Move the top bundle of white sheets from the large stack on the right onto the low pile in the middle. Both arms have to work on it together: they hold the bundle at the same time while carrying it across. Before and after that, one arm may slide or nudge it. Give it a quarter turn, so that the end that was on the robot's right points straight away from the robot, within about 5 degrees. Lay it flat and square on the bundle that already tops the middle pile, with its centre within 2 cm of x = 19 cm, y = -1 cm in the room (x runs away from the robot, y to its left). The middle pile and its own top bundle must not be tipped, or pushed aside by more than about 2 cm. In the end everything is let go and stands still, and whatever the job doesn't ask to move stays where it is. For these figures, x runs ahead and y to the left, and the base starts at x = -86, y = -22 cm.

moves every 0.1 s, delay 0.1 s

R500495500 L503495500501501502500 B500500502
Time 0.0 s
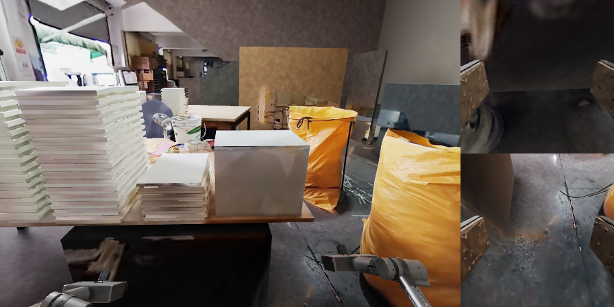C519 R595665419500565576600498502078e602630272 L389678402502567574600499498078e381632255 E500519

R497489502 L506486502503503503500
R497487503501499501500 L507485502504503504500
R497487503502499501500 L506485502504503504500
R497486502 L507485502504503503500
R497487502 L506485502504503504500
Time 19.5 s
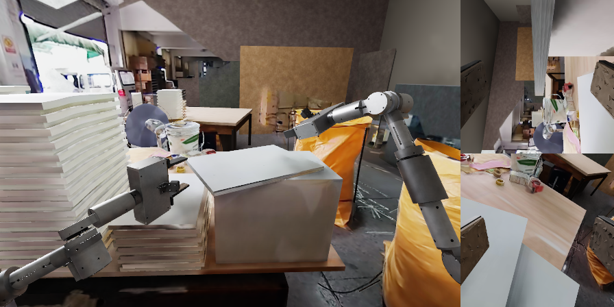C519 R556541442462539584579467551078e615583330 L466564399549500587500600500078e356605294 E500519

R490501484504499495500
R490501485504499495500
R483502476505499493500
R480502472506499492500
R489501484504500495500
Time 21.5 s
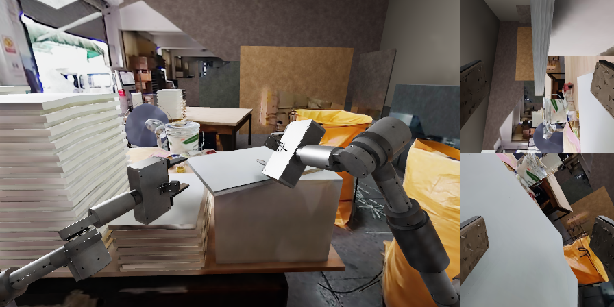C519 R526545398471523593550421535078e607597322 L466564399549500587500600500078e356605294 E500519

R488501484503499496500
R488501484503499495500
R483501475506499493500e483507493
R479501471507499492500e478511489
R488501484503499496500
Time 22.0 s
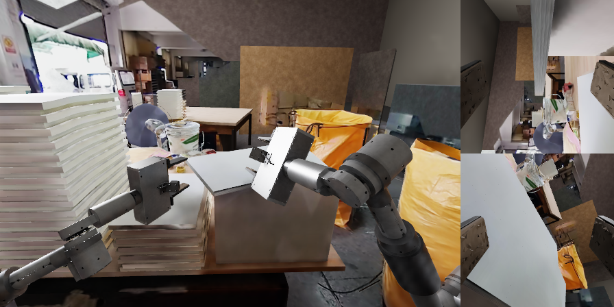C519 R516546384471517594537411527078e598601319 L466564399549500587500600500078e356605294 E500519

R488500484503499496500
R483501476506499493500e482508490
R479502471507498492500e478512485
R488502483503499496500
R489506484504499495500
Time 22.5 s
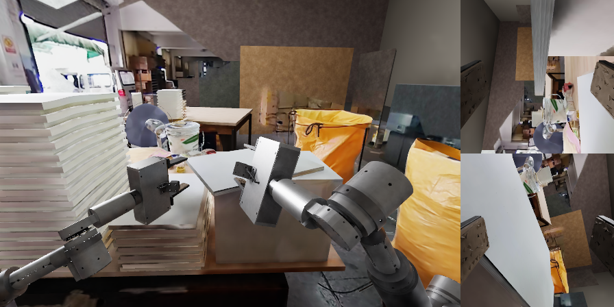C519 R508547372471511595527406519078e590605315 L466564399549500587500600500078e356605294 E500519

R485510477507499492500e491514483
R483512475507499491500e489518478
R486519479506499491500
R490523484506498491500
R493521487506499493500e510515483
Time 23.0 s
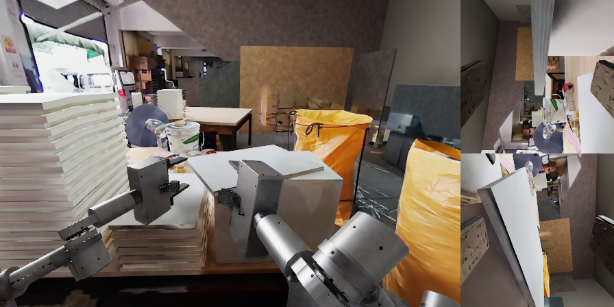C519 R500554361470505595511401509078e588610309 L466564399549500587500600500078e356605294 E500519

R495515490505499495500e505515481
R494512499502499497500
R495508507501500498500
R496506507501500498500
R497505505e502505492
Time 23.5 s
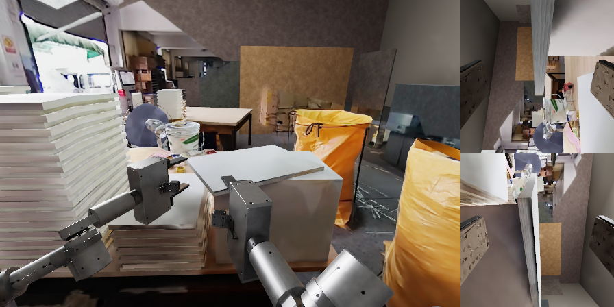C519 R497561360469501595503400503078e591615304 L466564399549500587500600500078e356605294 E500519

R497504504501500499500e501506490
R497505503
R498503503501500499500
R498502503
R498503503
